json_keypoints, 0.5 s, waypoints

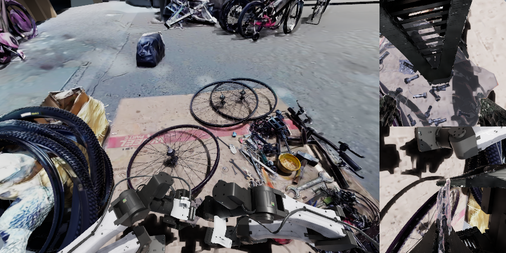R 47 -23 273, 13 71 -69, 3 69 72, 6. L 59 4 254, -7 -76 -65, -94 28 -22, 78. Camera -119 8 894, 69 -5 -72, -9 -100 -2
{"right": {"points": [31.4, -108.6, 355.7, 46.6, -31.9, 263.8, 47.4, -13.8, 282.7]}, "left": {"points": [67.8, 95.0, 332.6, 13.0, 18.0, 243.8, 105.0, -9.3, 265.1]}}

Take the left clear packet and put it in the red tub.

{"right": {"points": [30.8, -109.9, 354.4, 47.0, -32.5, 263.6, 47.7, -18.5, 277.9]}, "left": {"points": [66.5, 95.2, 332.1, 3.7, 21.4, 241.3, 110.7, -10.3, 264.6]}}
